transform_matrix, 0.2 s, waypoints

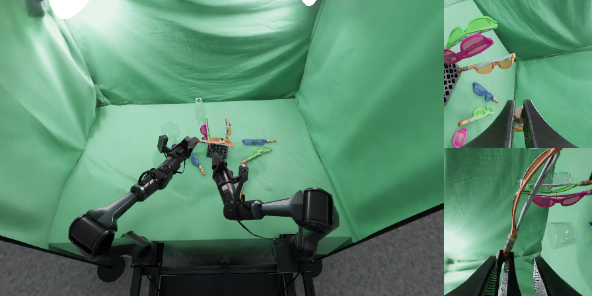R 273 10 233, 94 30 -17, -18 -1 -98, 27. L 352 93 244, 79 -55 -26, 6 -35 93, 9. Camera -170 -18 1026, 53 0 -85, -2 -100 -2
right matrix: 0.293 -0.177 0.940 0.273 -0.955 -0.006 0.297 0.010 -0.047 -0.984 -0.171 0.233; gripper: 0.027
left matrix: 0.609 0.063 0.791 0.352 0.755 -0.352 -0.553 0.093 0.243 0.934 -0.262 0.244; gripper: 0.009

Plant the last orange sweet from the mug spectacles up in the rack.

right matrix: 0.289 -0.177 0.941 0.272 -0.956 0.003 0.294 0.010 -0.055 -0.984 -0.168 0.233; gripper: 0.028
left matrix: 0.627 0.123 0.769 0.340 0.779 -0.130 -0.614 0.073 0.025 0.984 -0.177 0.233; gripper: 0.000
